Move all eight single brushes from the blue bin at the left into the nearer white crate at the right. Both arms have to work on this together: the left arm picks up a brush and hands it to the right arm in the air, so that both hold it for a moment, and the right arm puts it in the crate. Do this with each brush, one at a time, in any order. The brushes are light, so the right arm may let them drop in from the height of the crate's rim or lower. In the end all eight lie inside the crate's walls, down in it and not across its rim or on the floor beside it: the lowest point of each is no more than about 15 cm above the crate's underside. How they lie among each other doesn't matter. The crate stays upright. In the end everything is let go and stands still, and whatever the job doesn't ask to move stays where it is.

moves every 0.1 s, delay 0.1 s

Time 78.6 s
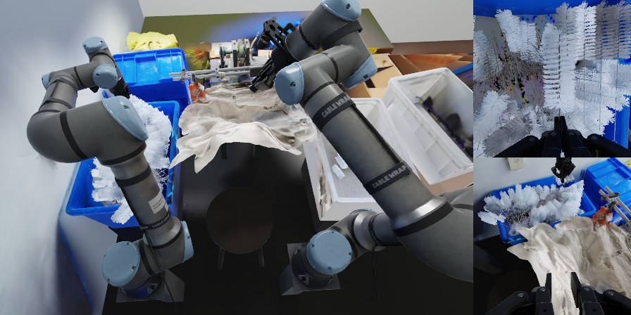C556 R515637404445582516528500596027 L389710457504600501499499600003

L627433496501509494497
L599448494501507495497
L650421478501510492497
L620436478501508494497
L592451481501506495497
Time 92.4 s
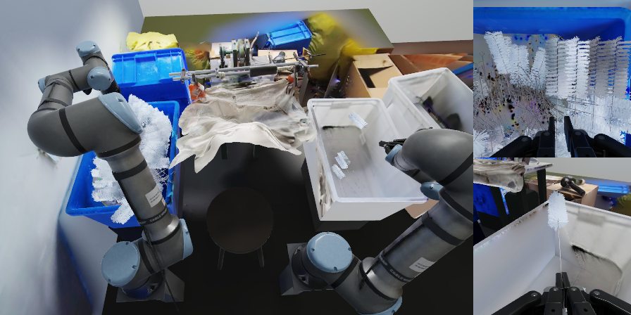C556 R658730421451554569581500558004 L366722461500600500492500600015

R500517499486500489497 L499513499
R500521499483500487497 L499515499
R500522499481500486497 L499517499
R500523499480500485497 L499517500
R501523499480500485497 L499518500
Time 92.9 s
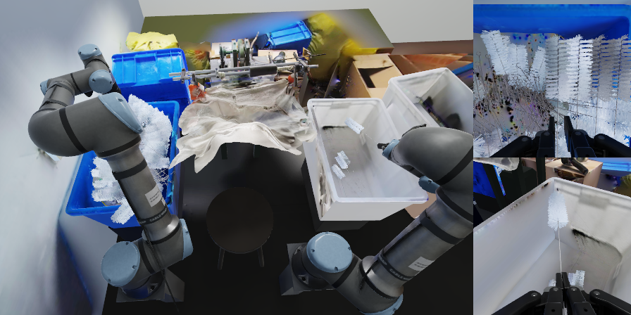C556 R658736420458569559581500558004 L366726461500600500492500600015

R501523499480500484497 L499518500
R501523499480500484497 L499518500
R501522499480500484497 L500517500
R501522499480500485497 L500515499
R501522499480500485497 L500513499
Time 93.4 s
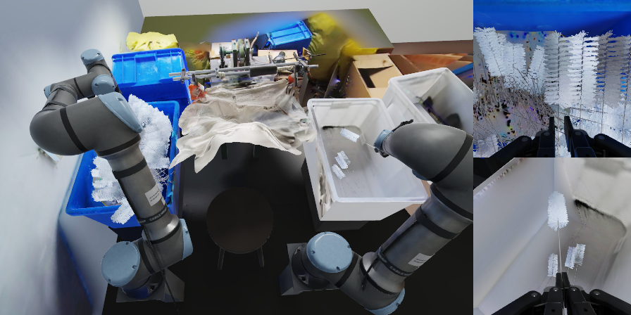C556 R659743420470586542581500558004 L366731461500600500492500600015

R501522499480500485497 L500510499500501500485
R501522499480500484497 L500508500500501500485
R501516499485500488497 L499505500500501500485
R501511499490500492497 L499503500
R501506500494500495523 L499502500
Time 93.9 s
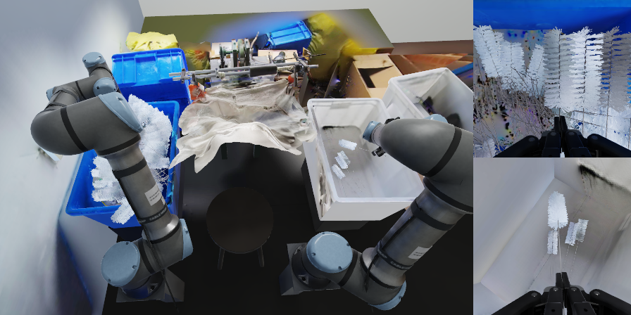C556 R659749419483596524581500558004 L366734461500600500493500600003

R500503500497500498523
R500496501500500500523 L500499500
R500490501502500502523 L500495500
R499485501504500503514 L500490500
R500480501506500504500 L500484499
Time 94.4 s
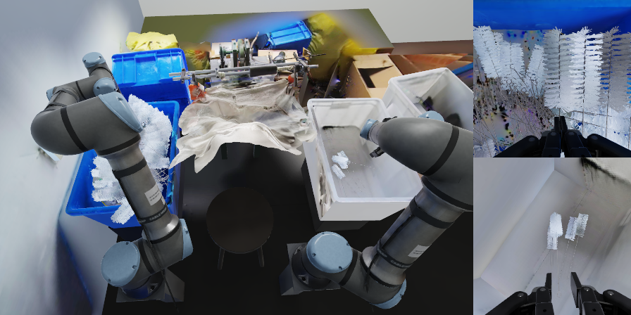C556 R659748419484596523581500558027 L366734461500600500493500600003

R500478501506500505500 L500479500
R500477500507500505500 L500474501
R500477500506500505500 L500472501
R500477501507500505500 L500472501
R500477501507500505500 L500472501
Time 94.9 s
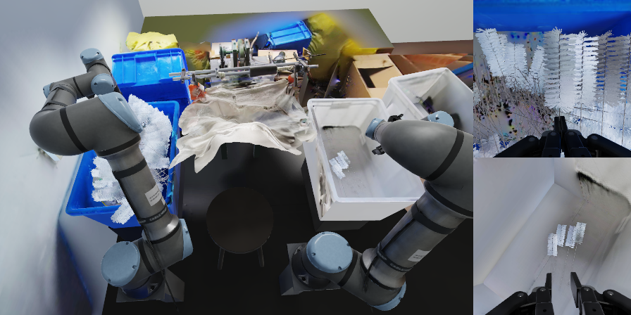C556 R659742419480594529582500558027 L366728461501600499493501600003

R500477501507500505500 L500472501
R500482500505500504500 L500477501
R500487500503500503500 L500483501
R500493500 L500488501
R500496500 L500492501
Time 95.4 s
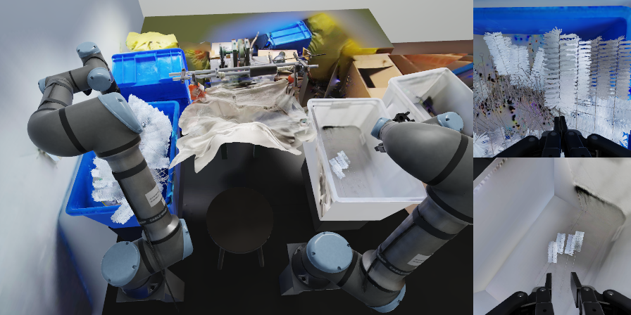C556 R659736419476591534582500558027 L366723461501600499493501600003

R500498500 L500494500
L500495500
L500497500
L500498500
hold
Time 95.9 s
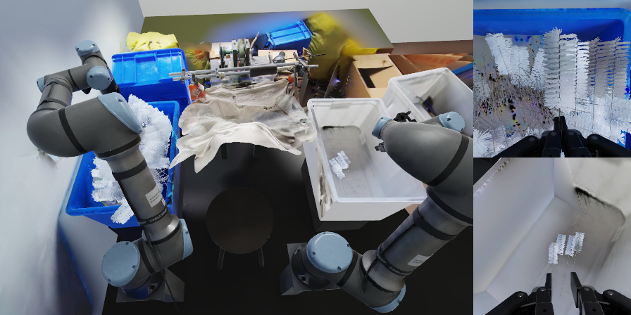C556 R658736419476591534582500558027 L366721461500600500493500600003

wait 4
R496497504500499500500
R482486514501497500500
R459470529501494500500
R430449544502491500500
R398429556503487501500
R412439546502489500500
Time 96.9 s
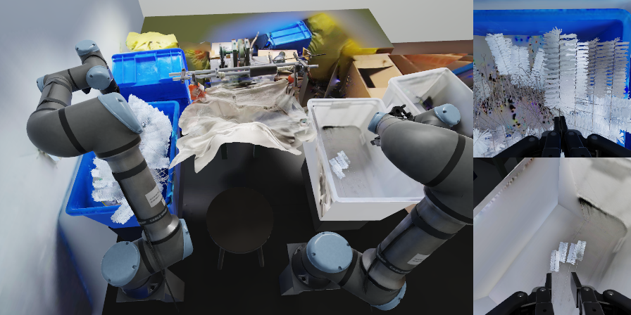C556 R648728427474590534578500562027 L366721461500600500493500600003

R388425546503487501500
R415444532502490501500
R386427531503487501500
R411444521502490501500
R379424517503486502500
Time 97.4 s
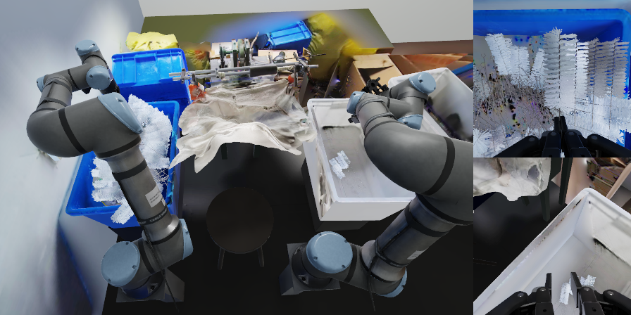C556 R618707441469589533570498572027 L366721461500600500493500600003

R406441510502489502500
R374422501502485503500
R402440497502489502500
R373422484502485503500
R403440484502489502500
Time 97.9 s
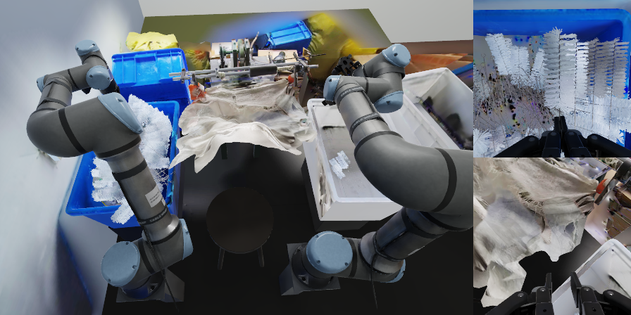C556 R585687443462588530560498580027 L366721461500600500493500600003

R379423468502485503500
R408441473501489503500
R390427455501486504500
R417445463501489503500
R403433445501486504500
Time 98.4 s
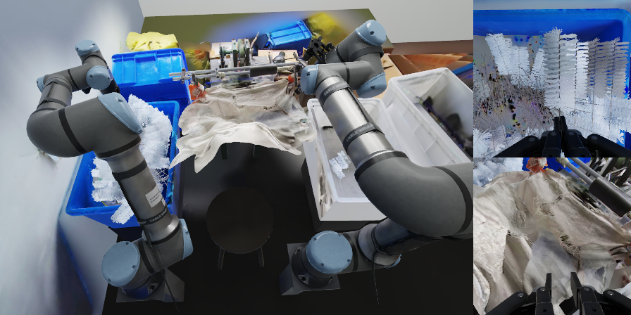C556 R553666436456586526549498587027 L366721461500600500493500600003

R399427430501485505500
R419441440501487504500
R422439432500487504500
R432444430500487504500
R441449433500488504500
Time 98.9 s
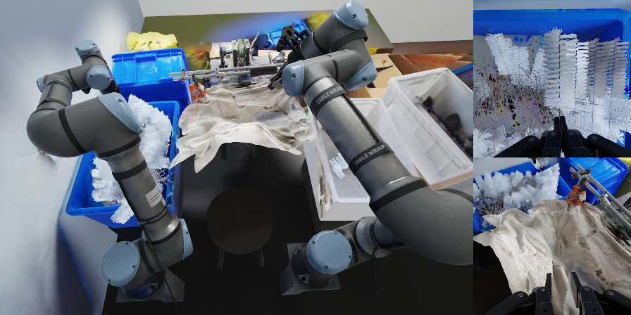C556 R527647418449583521536499593027 L366721461500600500493500600003

R454459444500491503500
R470473461500494502500
R482484477500496501500
R491492488
R496497494
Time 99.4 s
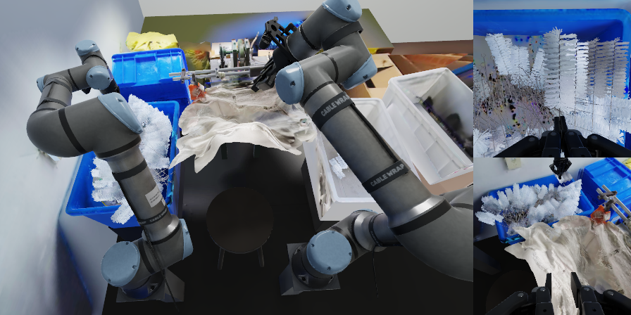C556 R515637405445582517529500596027 L366721461500600500493500600003

R498499497
hold
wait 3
L511494503
L544477508501503498497
L593452512502506496497
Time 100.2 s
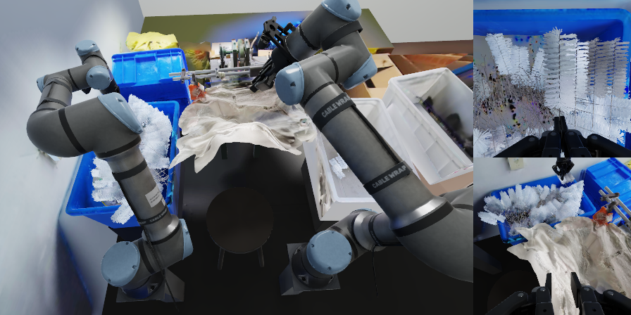C556 R515637404445582516528499596027 L367721461501600499493501600003

L587452512502506496497
L633428507503509494497
L605442503502507495497
L650420491502510493497
L619436490502508494497
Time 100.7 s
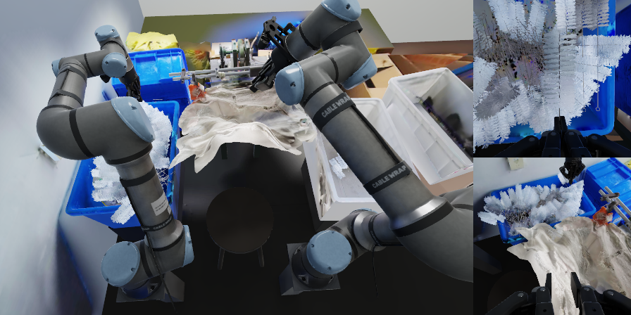C556 R515637404445582516528499596027 L400705463506600501501499600003

L590451490501506495497
L627432472501509493497
L600445476501507495497
L649419449500511492497
L618434456500509494497
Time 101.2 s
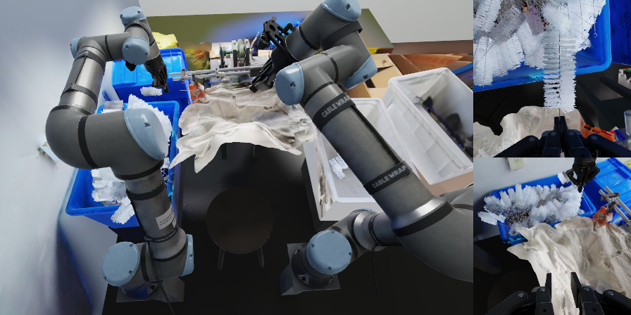C556 R515637404445582516528500596027 L435686456512599500509498600003

L589450464500506495497
L614435440499509494497
L587449451500507495497
L618430422499510493497
L591444436499508494497
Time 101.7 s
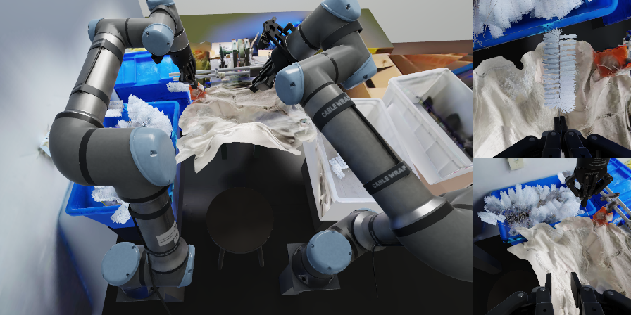C556 R515637404445582516528500596027 L467669440518598498518499598003

L602436416498509493497
L575451434498507495497
L574450427498507495497
L559458437498506496497
L543469452499504497497
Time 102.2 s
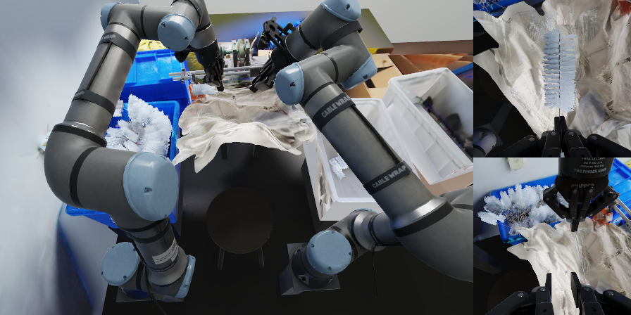C556 R515637404445582516528500596027 L492653417524597494526500597003

L527479468500503498497
L515487482
L507492491
L504495496
L502496498
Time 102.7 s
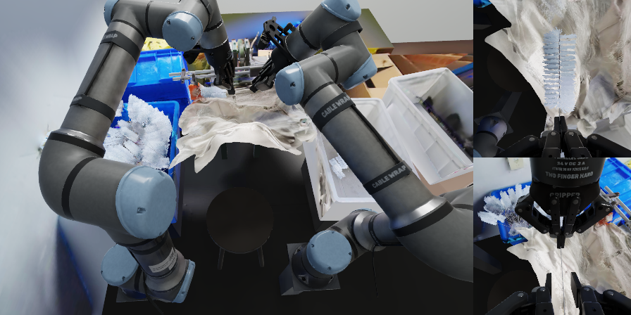C556 R515637404445582516528500596027 L498649410525597493528500596003

L501497499
L501497499
L501497499
L501497499
L501497499
L501497499
L500498499
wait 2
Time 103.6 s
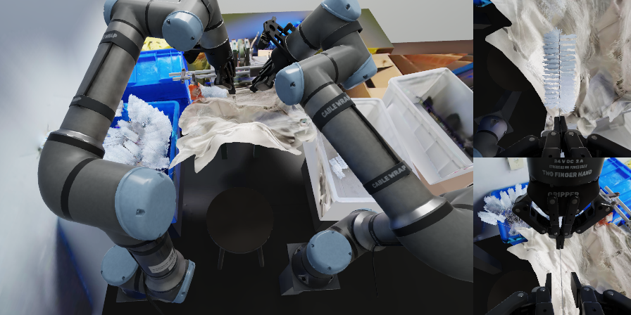C556 R515637404445582516528500596027 L499648409525597493528500596003

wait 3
L498496501
L497490501
L496485501
L495481501
L495483502
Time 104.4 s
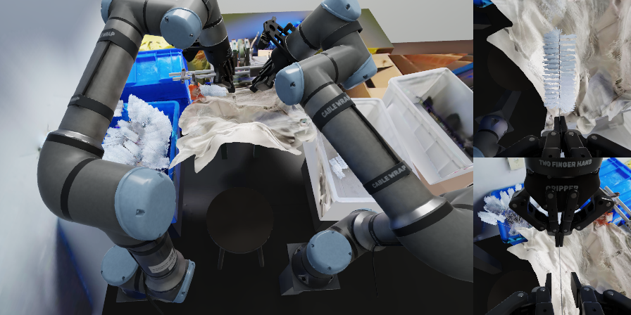C556 R515637404445582516528500596027 L498645409525597493528499596003

L496486502
L497490502
L498494501
L499497501
hold
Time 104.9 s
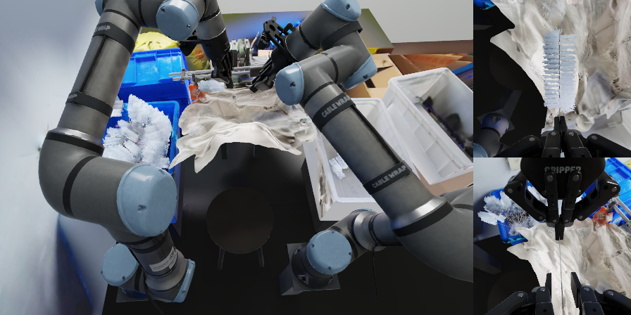C556 R515637404445582516528500596027 L497641409525597493528499596003

hold
hold
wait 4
R500500501500500500474
R499501501500500500474
R499501501500500500474
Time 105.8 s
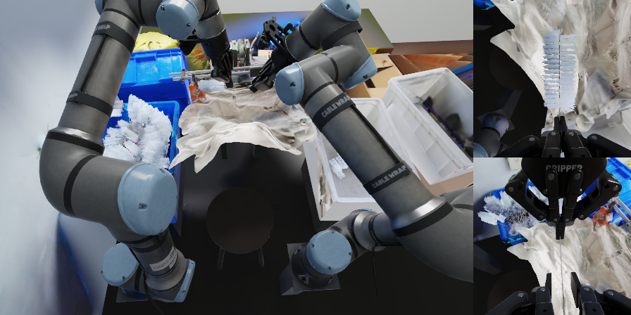C556 R515637404445582516528500596027 L497641410525597493528500596003

hold
R500500500500500500485
hold
hold
L500500500500500500514
